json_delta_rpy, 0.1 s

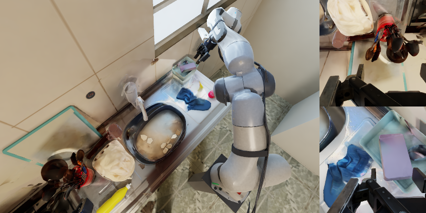R 588 -658 201, 17 51 -84, 74 -63 -24, 62. L 351 294 442, 49 -1 -87, 2 100 0, 88. Camera 221 41 1007, 32 -31 -90, -69 -72 0

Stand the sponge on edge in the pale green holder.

{"right": {"position": {"x": 1.8, "y": 1.5, "z": -6.1}, "rotation": {"roll": -0.1, "pitch": 0.0, "yaw": 0.0}, "grip": 0.88}}
